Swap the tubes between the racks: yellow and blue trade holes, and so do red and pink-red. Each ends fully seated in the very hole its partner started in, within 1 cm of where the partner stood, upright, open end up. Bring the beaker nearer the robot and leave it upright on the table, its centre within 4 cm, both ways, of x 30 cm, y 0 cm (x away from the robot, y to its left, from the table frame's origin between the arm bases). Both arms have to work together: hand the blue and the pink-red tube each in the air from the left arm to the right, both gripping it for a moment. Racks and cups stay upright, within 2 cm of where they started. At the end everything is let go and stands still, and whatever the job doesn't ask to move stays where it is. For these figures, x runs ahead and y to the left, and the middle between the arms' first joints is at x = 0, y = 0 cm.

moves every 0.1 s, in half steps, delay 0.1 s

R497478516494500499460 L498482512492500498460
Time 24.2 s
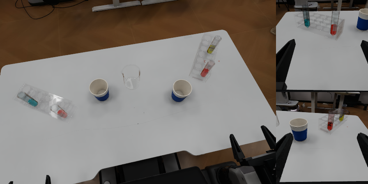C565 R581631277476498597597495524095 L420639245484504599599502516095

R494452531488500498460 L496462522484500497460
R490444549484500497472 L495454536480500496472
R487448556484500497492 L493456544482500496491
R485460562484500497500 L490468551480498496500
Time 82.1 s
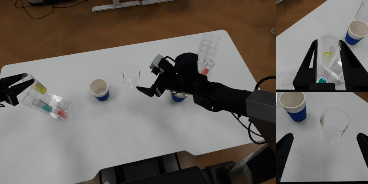C565 R504637328425548546552500585094 L410620318551542575583500444029

R504516503498520498500 L423510499500474500490
R502516502498520498500 L423516497500476500490
R498510500500510500500 L452512496498486500490
R498512502498510500500 L462522496498488498490
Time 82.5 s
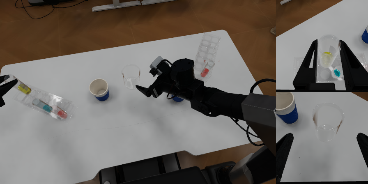C565 R505639329432549555563500578094 L396621318539542582590501457029

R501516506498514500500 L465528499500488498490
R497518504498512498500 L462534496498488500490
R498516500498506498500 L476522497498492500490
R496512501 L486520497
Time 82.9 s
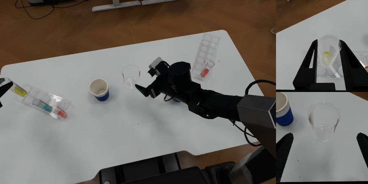C565 R505641330437549560569500573094 L390626318533542584593501463029

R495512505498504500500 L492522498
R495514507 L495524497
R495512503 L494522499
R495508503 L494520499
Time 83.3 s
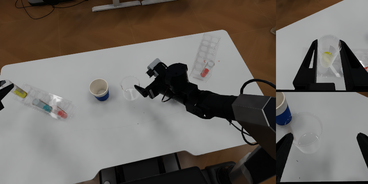C565 R505643331438550561570500571094 L389629318532542585593501464029

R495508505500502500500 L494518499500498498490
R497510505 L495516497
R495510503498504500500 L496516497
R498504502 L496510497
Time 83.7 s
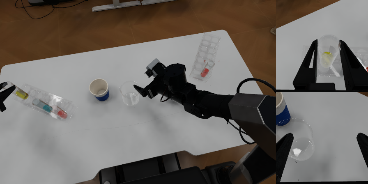C565 R504644332439550562571500571094 L388632318532542585594501465029

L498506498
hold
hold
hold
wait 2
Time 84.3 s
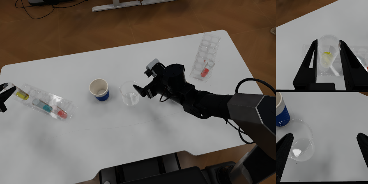C565 R504645332440550562572500570094 L388633318532542585594501465029

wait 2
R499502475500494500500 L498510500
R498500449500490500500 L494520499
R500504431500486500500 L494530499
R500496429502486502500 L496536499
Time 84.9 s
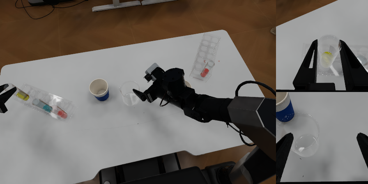C565 R503646327438550560569500572094 L387635318532541585594501465029

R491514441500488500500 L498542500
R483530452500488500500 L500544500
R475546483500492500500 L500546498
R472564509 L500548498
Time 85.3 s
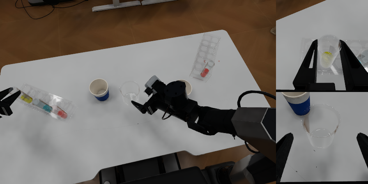C565 R501647317432548555563500578094 L387642318532541585594501465029

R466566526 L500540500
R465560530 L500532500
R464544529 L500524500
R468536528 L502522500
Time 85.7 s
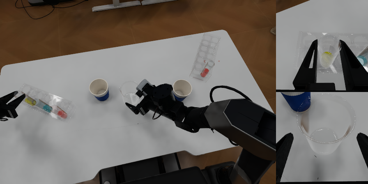C565 R494659321432550554563500578094 L387649317532541585594500465029

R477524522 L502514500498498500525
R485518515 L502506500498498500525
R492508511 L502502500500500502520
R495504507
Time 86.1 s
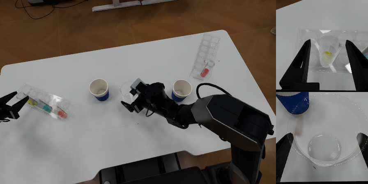C565 R490663324432550554563500578094 L386651317531542585594500466051

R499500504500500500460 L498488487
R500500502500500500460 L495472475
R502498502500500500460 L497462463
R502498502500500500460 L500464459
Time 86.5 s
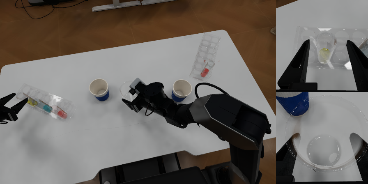C565 R489664325432550554563500578073 L386649314532542585594499465052

R500498502500500500460 L509474457500498500500
R500498502500500500460 L515484454
R502472492502498500490 L523492456500498500500
R502448482 L527496456
